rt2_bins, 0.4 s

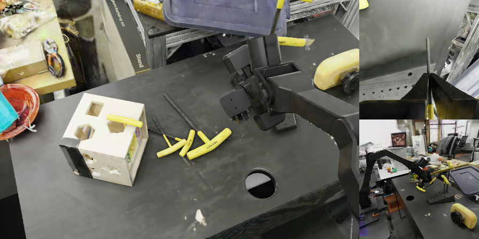R 521 -109 114, 63 -19 -76, 78 17 60, 2. Camera 95 264 783, 51 -24 -83, -42 -91 0

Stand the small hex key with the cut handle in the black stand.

0 118 115 125 92 136 149 255
